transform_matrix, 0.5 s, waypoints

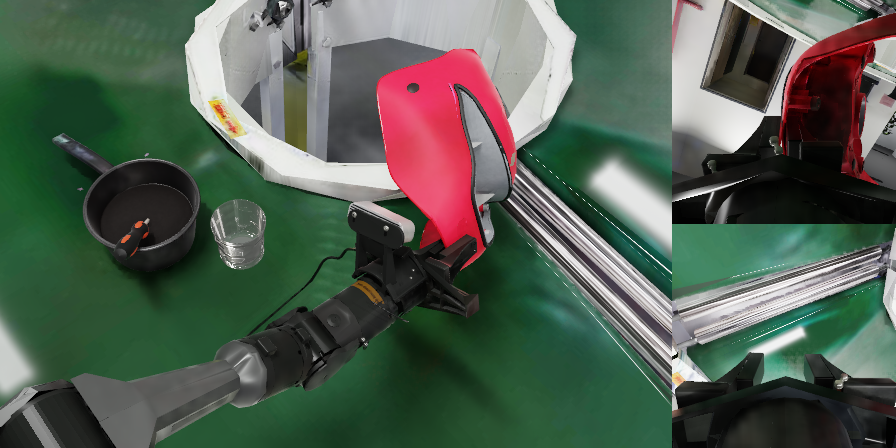R 411 -386 249, 48 -7 -87, 77 50 38, 35. L 439 -103 203, 73 -68 -11, 60 70 -39, 4. Camera -10 0 863, 57 4 -82, 13 -99 4
right matrix: -0.414 0.774 0.479 0.411 0.861 0.504 -0.070 -0.386 -0.296 0.383 -0.875 0.249; gripper: 0.035
left matrix: -0.339 0.596 0.728 0.439 -0.220 0.702 -0.677 -0.103 -0.915 -0.390 -0.108 0.203; gripper: 0.004

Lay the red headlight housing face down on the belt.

right matrix: -0.414 0.774 0.479 0.411 0.861 0.504 -0.070 -0.386 -0.296 0.384 -0.875 0.249; gripper: 0.036
left matrix: 0.460 0.479 0.748 0.438 0.546 0.511 -0.664 -0.102 -0.700 0.714 -0.026 0.235; gripper: 0.000
